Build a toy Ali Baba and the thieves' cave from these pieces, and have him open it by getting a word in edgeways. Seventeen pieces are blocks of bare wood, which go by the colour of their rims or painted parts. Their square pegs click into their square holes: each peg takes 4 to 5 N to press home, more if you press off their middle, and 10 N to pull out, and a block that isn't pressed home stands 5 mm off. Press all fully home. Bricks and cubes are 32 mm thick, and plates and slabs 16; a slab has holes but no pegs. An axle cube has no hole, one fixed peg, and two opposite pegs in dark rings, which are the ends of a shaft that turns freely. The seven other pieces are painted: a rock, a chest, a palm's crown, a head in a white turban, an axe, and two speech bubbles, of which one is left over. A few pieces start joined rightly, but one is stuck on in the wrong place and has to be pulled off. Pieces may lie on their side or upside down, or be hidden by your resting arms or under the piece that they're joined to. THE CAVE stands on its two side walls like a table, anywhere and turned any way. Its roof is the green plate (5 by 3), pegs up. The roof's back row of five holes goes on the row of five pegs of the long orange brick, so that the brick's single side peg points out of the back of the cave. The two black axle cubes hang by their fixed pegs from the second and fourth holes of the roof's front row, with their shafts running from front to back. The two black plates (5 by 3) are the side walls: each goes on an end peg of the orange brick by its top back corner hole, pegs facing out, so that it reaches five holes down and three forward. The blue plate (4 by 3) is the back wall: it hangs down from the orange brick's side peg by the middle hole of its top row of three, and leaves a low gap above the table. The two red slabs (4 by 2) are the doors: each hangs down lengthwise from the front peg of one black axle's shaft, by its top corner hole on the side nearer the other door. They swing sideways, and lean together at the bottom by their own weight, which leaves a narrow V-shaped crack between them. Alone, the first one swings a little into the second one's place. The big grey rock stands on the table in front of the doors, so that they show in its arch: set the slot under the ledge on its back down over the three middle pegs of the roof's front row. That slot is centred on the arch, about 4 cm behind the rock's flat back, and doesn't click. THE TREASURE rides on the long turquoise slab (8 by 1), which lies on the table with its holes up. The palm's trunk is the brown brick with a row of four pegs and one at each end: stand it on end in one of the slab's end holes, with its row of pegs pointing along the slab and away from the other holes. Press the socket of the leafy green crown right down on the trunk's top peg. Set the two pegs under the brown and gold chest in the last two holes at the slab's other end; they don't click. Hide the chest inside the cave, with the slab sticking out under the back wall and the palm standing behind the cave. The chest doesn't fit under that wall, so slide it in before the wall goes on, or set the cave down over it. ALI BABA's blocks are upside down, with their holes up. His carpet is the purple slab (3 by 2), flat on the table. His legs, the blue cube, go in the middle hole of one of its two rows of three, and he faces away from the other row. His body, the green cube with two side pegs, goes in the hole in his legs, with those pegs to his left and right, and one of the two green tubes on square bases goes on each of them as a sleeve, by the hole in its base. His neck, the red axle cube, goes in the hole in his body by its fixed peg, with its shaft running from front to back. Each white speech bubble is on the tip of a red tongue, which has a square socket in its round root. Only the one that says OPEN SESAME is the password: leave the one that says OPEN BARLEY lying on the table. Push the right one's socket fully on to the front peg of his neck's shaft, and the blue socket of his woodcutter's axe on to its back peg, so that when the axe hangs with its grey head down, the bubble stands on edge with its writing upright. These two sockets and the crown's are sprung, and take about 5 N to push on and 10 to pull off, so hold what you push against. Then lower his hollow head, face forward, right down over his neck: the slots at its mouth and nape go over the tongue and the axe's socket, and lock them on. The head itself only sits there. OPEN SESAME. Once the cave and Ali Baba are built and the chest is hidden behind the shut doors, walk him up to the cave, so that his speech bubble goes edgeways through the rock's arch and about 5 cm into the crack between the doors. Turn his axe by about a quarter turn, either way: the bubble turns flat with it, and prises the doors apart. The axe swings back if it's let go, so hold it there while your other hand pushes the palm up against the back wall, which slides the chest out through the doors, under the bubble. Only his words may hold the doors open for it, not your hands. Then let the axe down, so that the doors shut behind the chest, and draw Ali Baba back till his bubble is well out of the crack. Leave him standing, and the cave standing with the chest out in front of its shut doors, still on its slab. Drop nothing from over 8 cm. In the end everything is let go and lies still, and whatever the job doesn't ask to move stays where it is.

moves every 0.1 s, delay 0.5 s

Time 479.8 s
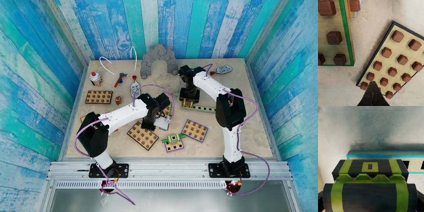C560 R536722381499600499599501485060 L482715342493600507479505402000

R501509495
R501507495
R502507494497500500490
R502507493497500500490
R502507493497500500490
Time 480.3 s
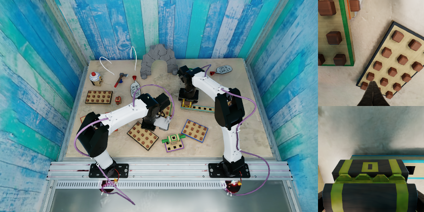C560 R535724382498600500599502485060 L482715342493600507479505402000

R502506493497500500490
R503506493497500500490
R503506493497500500490
R503506493496500500490
R503506493496500500490
R503506492497500500490
R503505493497500500490
R503505493497500500490
R503505493497500500490
R503505493497500500490
R503505493497500500490
R502504493497500500490
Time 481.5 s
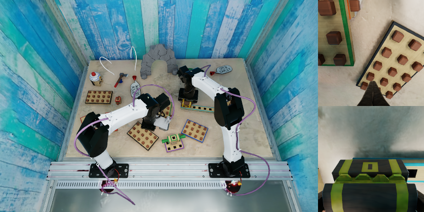C560 R535725383498600501599502485060 L482715342493600507479505402000

R501502495
R500501497
R500500497
R500500497
R500500497
R500500497
R500500497
R500500497
R500500498
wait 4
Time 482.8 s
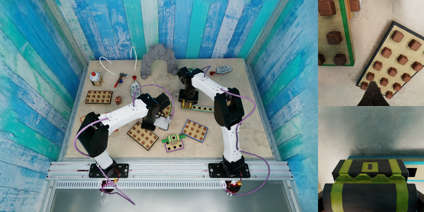C560 R535726381499600499599501485060 L482715342493600507479505402000

hold
hold
hold
hold
R501500499
R501500499499501499490
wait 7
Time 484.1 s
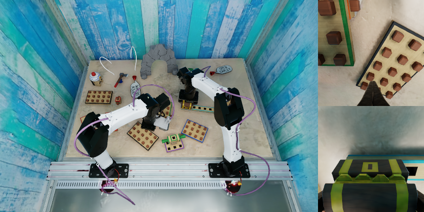C560 R535726381499600498599501485060 L482715342493600507479505402000

R499500502
R499499502
R499499502
hold
R499499502502500500490
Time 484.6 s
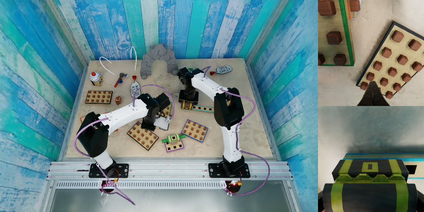C560 R535726380499600497599500484060 L482715342493600507479505402000

R499499502503500500490
R499500502504500499490
R499500502505499499490
R498499502506499499490
R498499503506499499490
